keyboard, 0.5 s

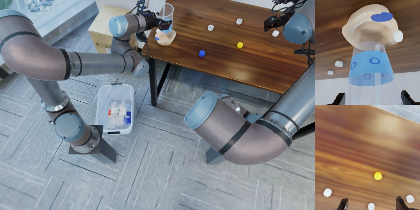R 494 595 636, 2 89 46, -100 1 1, 73. L 32 682 803, 65 41 64, -71 4 70, 82. Camera 834, -1 91 42, 100 1 0

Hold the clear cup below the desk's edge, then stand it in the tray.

R> x29 L> d85 s99 i1 e5 j3 x1
